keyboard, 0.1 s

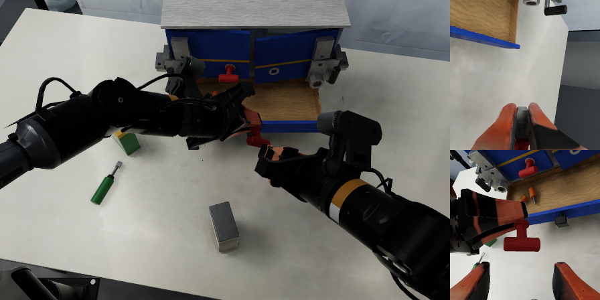R 85 436 224, -42 57 71, 84 54 7, 53. L 46 466 305, 79 53 29, 53 -84 8, 9. Camera 704, 1 88 47, 100 -1 0

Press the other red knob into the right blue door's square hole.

R> a3 f4 w5 L> x9
